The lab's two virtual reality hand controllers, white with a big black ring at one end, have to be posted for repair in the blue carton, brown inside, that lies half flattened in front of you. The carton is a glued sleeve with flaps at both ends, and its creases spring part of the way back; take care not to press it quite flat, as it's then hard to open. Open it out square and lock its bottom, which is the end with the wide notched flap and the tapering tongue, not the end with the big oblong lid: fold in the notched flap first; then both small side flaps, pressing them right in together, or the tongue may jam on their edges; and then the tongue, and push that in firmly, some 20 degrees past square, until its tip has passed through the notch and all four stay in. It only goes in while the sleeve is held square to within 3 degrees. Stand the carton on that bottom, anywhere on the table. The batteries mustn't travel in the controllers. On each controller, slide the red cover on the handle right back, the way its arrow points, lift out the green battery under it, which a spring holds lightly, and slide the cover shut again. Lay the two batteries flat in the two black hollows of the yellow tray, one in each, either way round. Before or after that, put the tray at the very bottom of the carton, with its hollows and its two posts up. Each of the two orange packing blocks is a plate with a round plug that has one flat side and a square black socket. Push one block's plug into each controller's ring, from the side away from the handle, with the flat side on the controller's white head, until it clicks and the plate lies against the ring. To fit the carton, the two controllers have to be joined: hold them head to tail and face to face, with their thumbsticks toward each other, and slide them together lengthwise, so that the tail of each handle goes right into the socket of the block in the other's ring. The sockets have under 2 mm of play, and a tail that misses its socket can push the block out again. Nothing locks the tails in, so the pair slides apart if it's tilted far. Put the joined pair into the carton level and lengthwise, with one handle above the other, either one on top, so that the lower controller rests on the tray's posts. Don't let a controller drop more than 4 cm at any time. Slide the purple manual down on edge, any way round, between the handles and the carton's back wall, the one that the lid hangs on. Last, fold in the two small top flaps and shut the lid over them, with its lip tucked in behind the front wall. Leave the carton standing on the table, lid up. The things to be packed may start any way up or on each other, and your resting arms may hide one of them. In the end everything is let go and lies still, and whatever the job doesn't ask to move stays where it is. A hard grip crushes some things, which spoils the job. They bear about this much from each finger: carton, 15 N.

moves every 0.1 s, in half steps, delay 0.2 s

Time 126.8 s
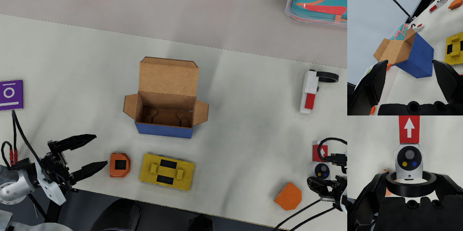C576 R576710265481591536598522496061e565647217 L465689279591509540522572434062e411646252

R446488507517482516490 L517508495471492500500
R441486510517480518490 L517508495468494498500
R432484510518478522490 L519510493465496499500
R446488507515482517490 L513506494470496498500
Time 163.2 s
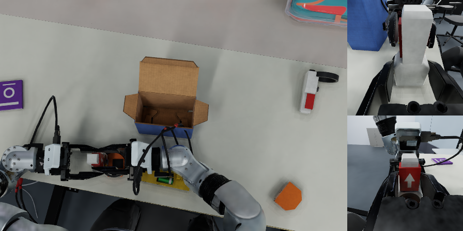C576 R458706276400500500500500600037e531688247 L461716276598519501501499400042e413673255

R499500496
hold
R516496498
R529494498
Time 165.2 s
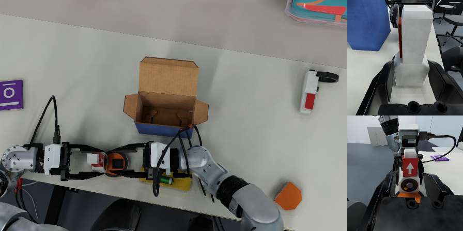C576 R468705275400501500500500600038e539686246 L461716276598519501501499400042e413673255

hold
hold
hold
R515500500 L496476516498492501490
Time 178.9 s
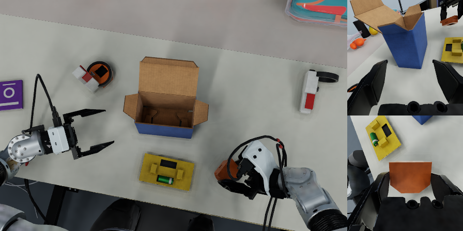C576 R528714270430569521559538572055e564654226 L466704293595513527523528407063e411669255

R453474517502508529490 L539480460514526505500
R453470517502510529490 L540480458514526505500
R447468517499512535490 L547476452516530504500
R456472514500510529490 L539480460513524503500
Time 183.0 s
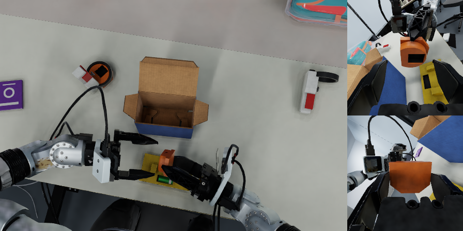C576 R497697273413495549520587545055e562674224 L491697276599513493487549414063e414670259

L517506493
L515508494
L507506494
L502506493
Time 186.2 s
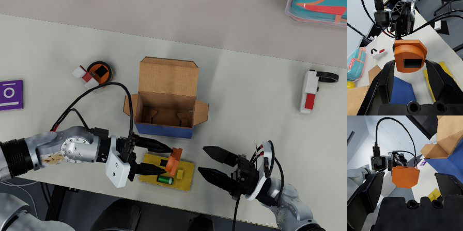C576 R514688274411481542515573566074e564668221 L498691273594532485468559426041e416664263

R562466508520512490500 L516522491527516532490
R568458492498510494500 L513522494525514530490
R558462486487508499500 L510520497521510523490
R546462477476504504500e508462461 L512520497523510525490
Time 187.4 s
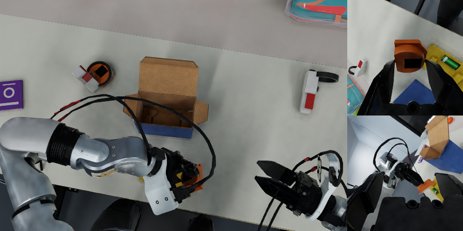C576 R538672266413495549521586546074e565657207 L508699266557581487419553476041e438661279

R507492504e499522496 L517530510534512532490
R507492504e499528496 L519532509533512530490
R509496504 L520532511535512530490
R507496502 L520532513535512530490
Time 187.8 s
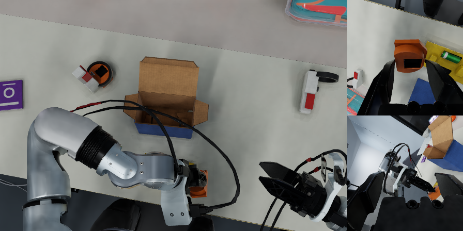C576 R538670266413494548518588545074e565657207 L511703264539592496408538496041e453658282

L522532513535512530490
Re499528496 L524534512535512528490
Re497534497 L524534512537512527490
L521534515531510523490
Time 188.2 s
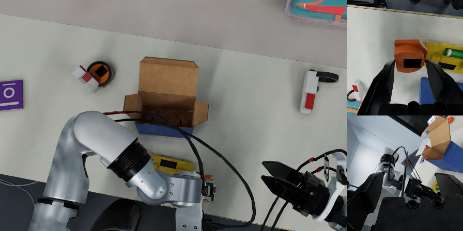C576 R539670266413494549519587544074e565659206 L514709262520597510403519513041e468655280

L517532516525508516490
L515528517520504511490
Re496528499 L514518515516504506490
Re496534501 L512514515513502501490
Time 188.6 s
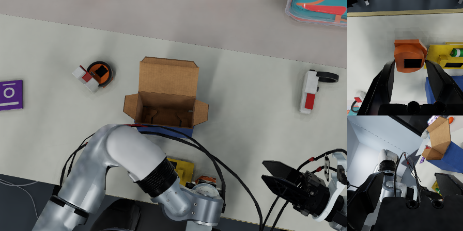C576 R539670266413495549520587544074e565662206 L516716262507597523402502522041e479656275

L508512514508500498490
L509514510505500496490
L510516508505500496490
L510516508505500496490
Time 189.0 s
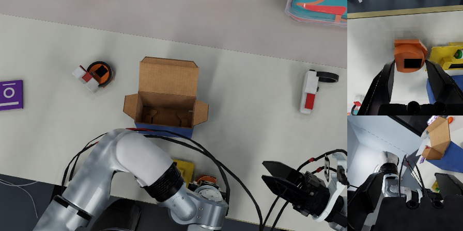C576 R539670266413495549520588544074e565666207 L517719263504596527403498523041e481657273

Re495526504 L511512509505500495490
Re495524504 L509506510505500495490
L507504509
L506504507503500497519
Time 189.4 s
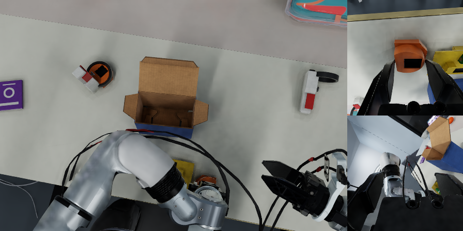C576 R539670266413494549519587545074e564667207 L517721263505596527403498523041e482659273

L506504507503500497519
L506500507503500497513
L508498506
L505498503
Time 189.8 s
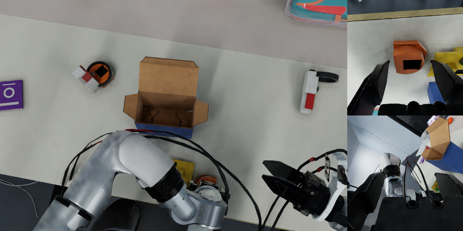C576 R539670266413495549520587544074e564668207 L517722263506596528403499523058e482659273

hold
hold
hold
hold
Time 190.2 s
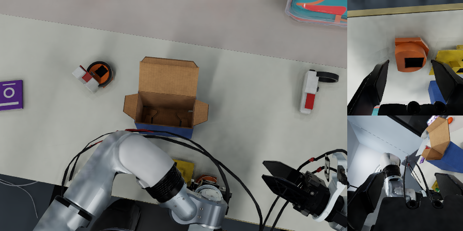C576 R539670266413495550520588544074e564668207 L518721264506596529403499523058e482659273

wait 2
R508512508499506490500 L498472492
R517522518499512482500 L495444483
R521526523499514475500 L493426475498498499500
R526532528498518471494 L486442473484490496500
R532540533497522466494 L484456473473484493500
R537544536496524464493 L483470476466480491500e463488523
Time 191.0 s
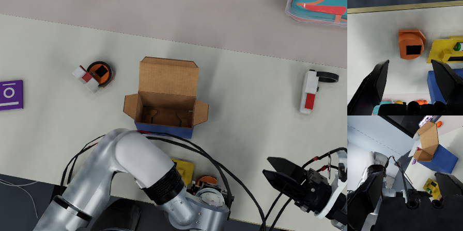C576 R542674270417506556534584542071e564668208 L518711261508596528402502522058e480654274

R537544536496522464500 L483478476461480488500e459496524
R537544536496522464495 L482484480461478488506
R537548536496522462500 L485484481461478488506
R537548536496524462495 L487484483461478488505
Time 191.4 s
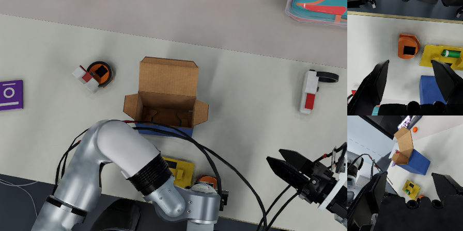C576 R547680275427522565554577535064e564668208 L515707259511599512401510509060e475653277

R534546534498522463500 L486484487461476488500
R532544535498522463495 L486484487463476487500
R535542536498522461500 L486484487463476487500
R535542536498520461495 L489484489465476487500
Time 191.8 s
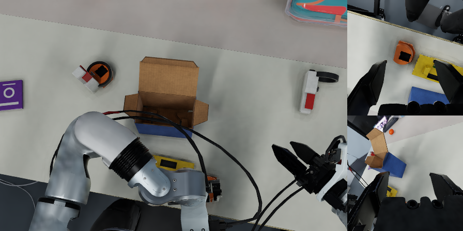C576 R553689281444538573574563524058e564670210 L512706257518598492402517490065e466658281

R534544534496520462500 L489484491466474489500
R534544534496522462495 L487484491466474489506
R534544534496522462500 L488484493464474489506
R534542534498522461500 L488484495466474489506
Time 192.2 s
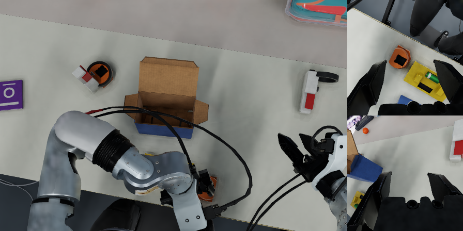C576 R559696287464550579589545512052e563673212 L510704256528593475407520469066e457663282

R536542534498520461500 L488484495466474491500
R536542534497520459500 L487484497466472491500
R536542534497522459500 L487484497467472493500
R538542533497522459500 L487486499467472493500
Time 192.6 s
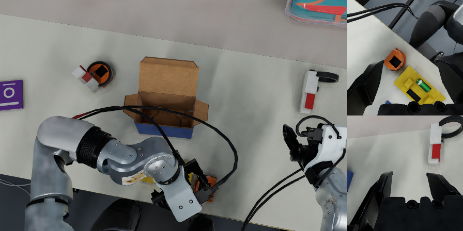C576 R565704293487558581597524498049e562677215 L507703256538585463415516449073e448669280

R538540533497522459500 L487486499469472492500
R540540533495522460500 L486488502469470492506
R540540533495522460500 L486486502469470494506
R526526520496514472500 L487488504467470494505
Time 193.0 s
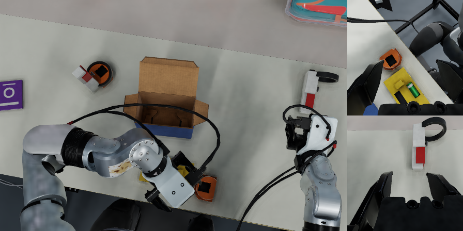C576 R571712300511560580599502485049e559681221 L505702257550575456428507431074e441674277

R515510508500504484500 L487488504468470496500
R503498503500498494500 L485490506470470496500
R499498504 L486490510470468498500
R497498503 L484492511470468498500
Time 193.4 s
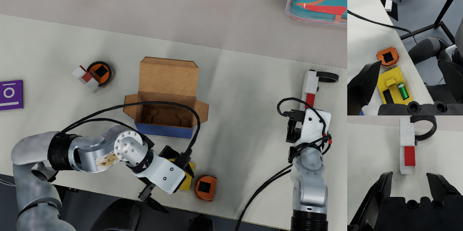C576 R575716302526558577597488477049e556683225 L502701259562564454446492416080e434679272

R497496505 L485494512470468498500
R497494505 L485496514471468500500
R497494503 L486496516471466502500
L484498517472468504500
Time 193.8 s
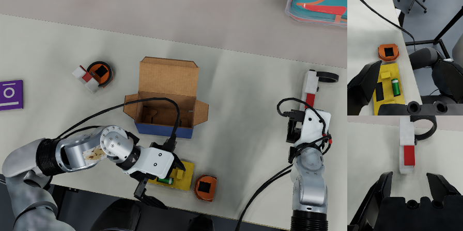C576 R575716303526559577597487477049e556683225 L500701261572556458464478409080e429683268

L486500516474470503500
L491498511480480501500
L493498506484486500500
L493500506486488502500
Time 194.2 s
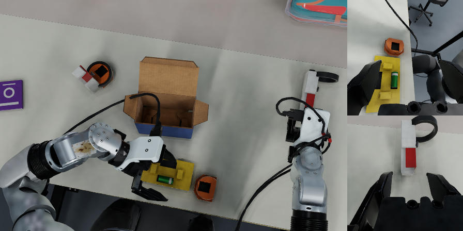C576 R575716303525558577597487478049e557683225 L498701265578552466483464408080e427685264

L493502506486488502500
L494504508486488502500
L495504505486488502500
L496502501490492501500
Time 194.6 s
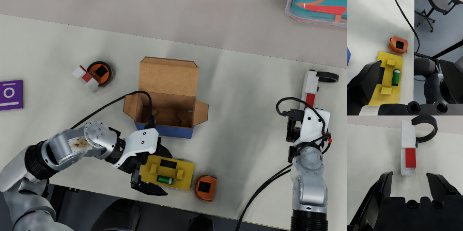C576 R575716303525558577597487478049e557683225 L497702268580551469492459409080e427686263

L498498494494498500500
L500498492
L499498490
L499498490
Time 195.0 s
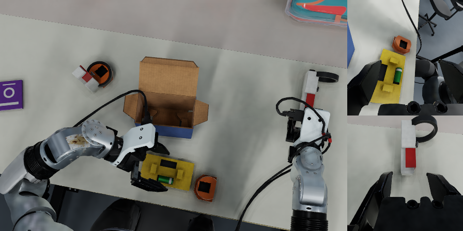C576 R575716303525558577597487478049e557683225 L496702269581551472497456410080e427687263

L499498490
L500498492
L500498494
L499498496
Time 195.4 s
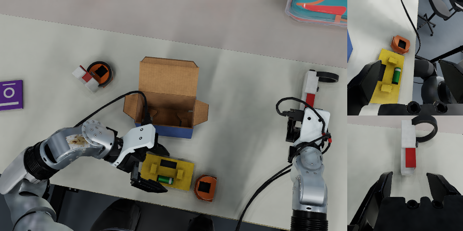C576 R575716303525558577597487478049e557683225 L496702269581550471496455411080e427687263

hold
hold
hold
hold
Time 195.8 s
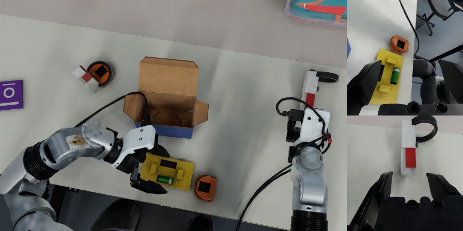C576 R575716303525558577597487478049e556683226 L496702268581550470495454411080e427687263

R505510519504500499500
R509516533
R513518538505502496500
R510518530
R509516525
R508514521
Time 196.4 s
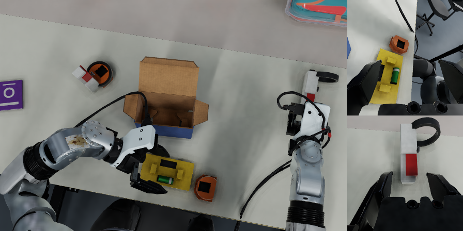C576 R576718308526556579597488477049e555683230 L496702268581550470495455411080e427687262

R502510516
R500510515
R500508516
R501508518
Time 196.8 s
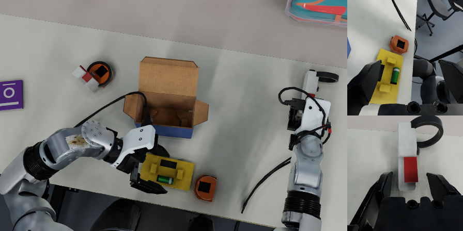C576 R578721311527556578596488476049e552683234 L496702268581550470495455411080e427687263

R500508516
R499506511
R496504507
R493500506501496498465
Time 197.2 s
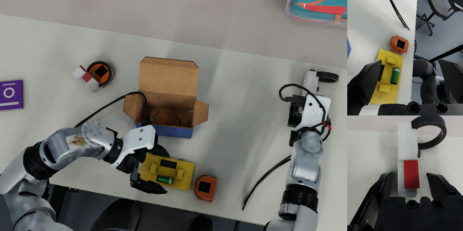C576 R579722313527556578596488476049e551683237 L496702268581550470495455411080e427687263

R492498508501496498465
R494496508501496498479
R495498505501498498489
R495498505502498499489
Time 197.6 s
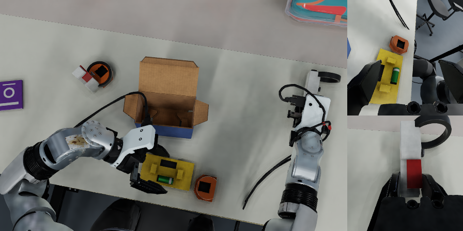C576 R579722313526556579596487477026e551683238 L496702268581550470495455411080e427687263

R495498504502498499489
R497498503
R497498503
hold
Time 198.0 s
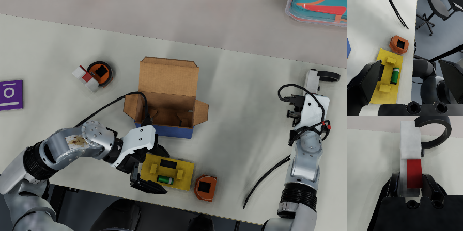C576 R578722313526555579597487477026e551683237 L496702268581550470495454411080e427687263

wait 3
R495474491499498498490
R491448482499496496490
R481444476499486490490
R471452479500476485490
R465464479499468480490
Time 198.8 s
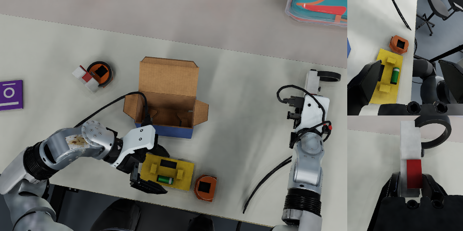C576 R577716311525555580597482482026e554682233 L496702268581550470495454411080e427687263

R465470479497464476490
R465476479497464474490
R469478477498464471490
R469478477498464471490
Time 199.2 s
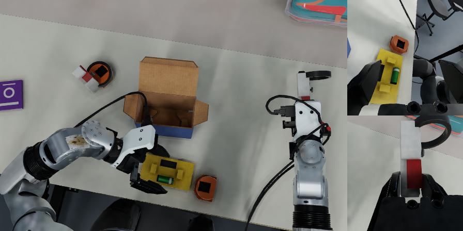C576 R571712307516554583596472500026e558680227 L496702268581550470495454411080e427687262

R469478477498464471490
R471478477500464471490
R471480477500464471490 Le494490502
R471480477498464471490 Le492490502
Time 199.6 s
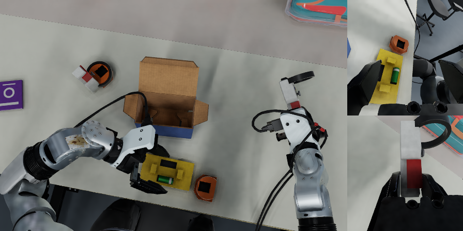C576 R566709303505554584587456522026e561676221 L496702268581550470495454411080e427686263

R471480477498464471490
R473482476498466471490 L504500501
R473484476498466471490
R475484476498464471490
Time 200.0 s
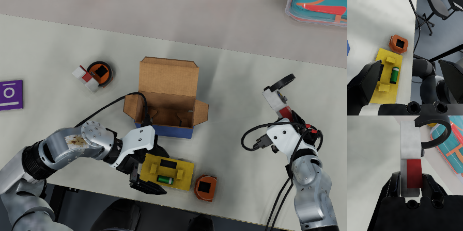C576 R560706299495555583571443542026e564671218 L496702268581550470495454411080e426686263

R475486476498464471490
R475488476498466471490
R475488476498466471490
R477488475498466471490e504464493
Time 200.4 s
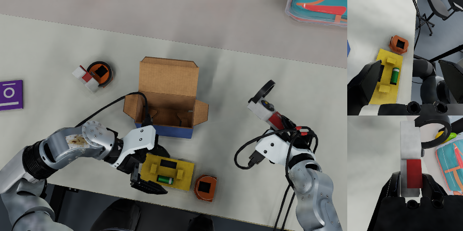C576 R553703294484558579546433559026e565665215 L496702268581550470495454411080e426686263

R477490475498466471490e504464493
R475492476498466471490
R473492476498466471490
R475490478498466471490
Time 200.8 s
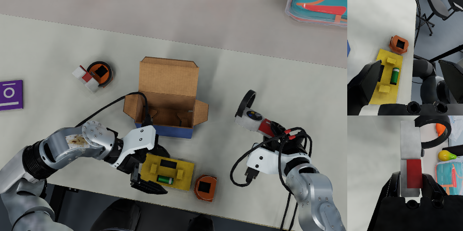C576 R549701291477562575523429567026e566660214 L496702268581550470495454411080e426686263

R475490478498466471490
R477492477498466471490
R477492477498466469490
R477494477498466469490
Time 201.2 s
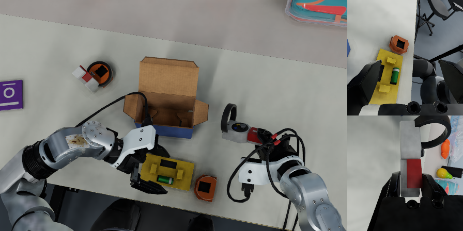C576 R542700286470569566491429570026e566657214 L496702268581550470495454411080e426685263

R478494479498466471490
R480496479498466471490
R480496479498466471490
R479498477498468471490
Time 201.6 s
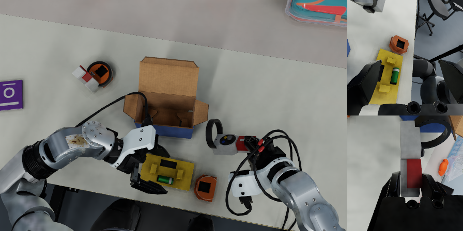C576 R536698282468575558463434565026e566655214 L496702268581550470495454411080e426685263

R479498477496468472490
R477500477496468472490
R476500480496468472490
R477502477496468472490
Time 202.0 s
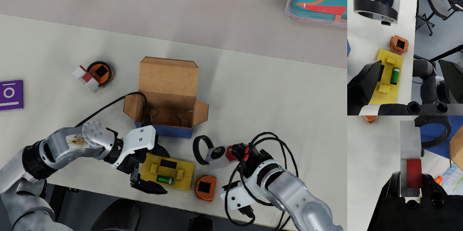C576 R531697278469581549438444554026e566654216 L496702268581550470495454411080e426685263

R477504477496468472490
R477506477497468474490
R478506481497470476490
R488506487497480482490
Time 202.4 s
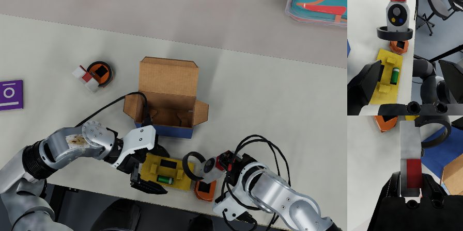C576 R526697274473587542420455540026e566655220 L496702268581550470495454411080e426685263

R493506491497488488490 L506504498
R496506493497492490490 L512506497
R493504496498492492490 L515508496
R493502496498492492490 L515508494
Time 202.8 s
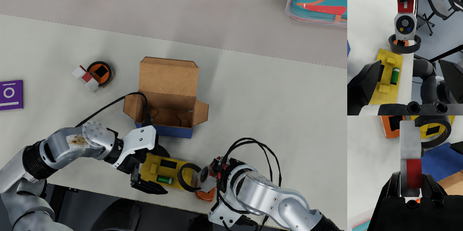C576 R523698271477590537410465528026e565656224 L497702268581550470495454411080e426686263

R495504495498494494490e499496511 L513510494
R495504495498494494490 L513510496
R499504496 L510508497
L506506500
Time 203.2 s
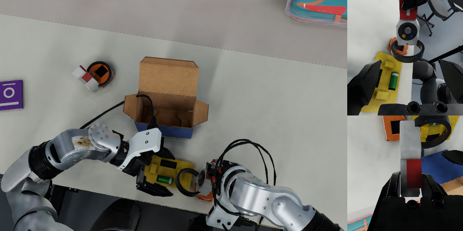C576 R521698270479591535407471521026e565656226 L499703267581550469495454411080e428687263

R503502503 L502504501
R504500505
R504500505
hold
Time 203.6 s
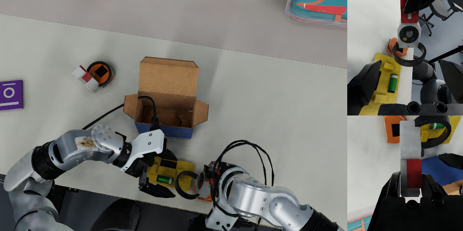C576 R521698269480592534406472520026e564656227 L500704266581550469495454411080e429688263

hold
hold
hold
hold
hold
